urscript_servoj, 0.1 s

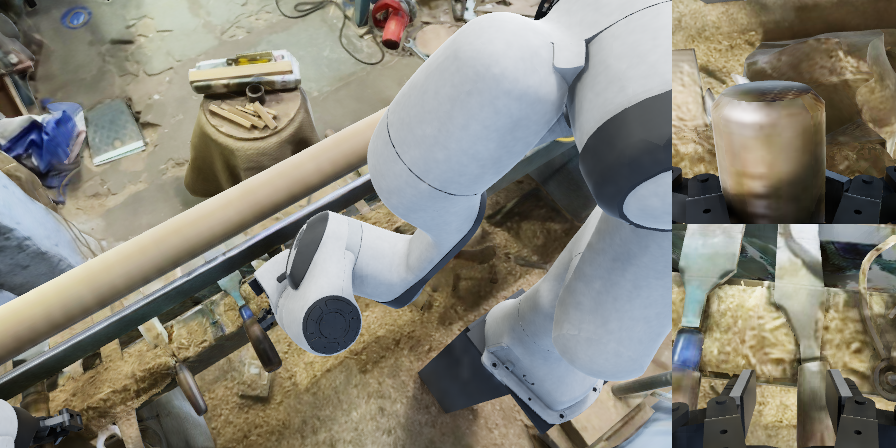R joints 28 10 22 -150 -89 157 82, 290 24 54, 46 2 -89, 10 -99 2, 40. L joints -31 -37 72 -168 59 138 127, 277 440 95, 0 0 -100, 11 99 0, 0. Camera 30 78 865, 37 -23 -90, -54 -84 -1
servoj([0.4825, 0.1766, 0.3776, -2.6115, -1.5570, 2.7414, 1.4359]) # right
rq_move(134) # right
servoj([-0.5408, -0.6467, 1.2532, -2.9375, 1.0279, 2.4098, 2.2184]) # left
rq_move(254) # left

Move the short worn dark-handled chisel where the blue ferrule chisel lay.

servoj([0.4593, 0.1376, 0.3589, -2.6439, -1.6194, 2.7855, 1.4660]) # right
rq_move(135) # right
rq_move(255) # left
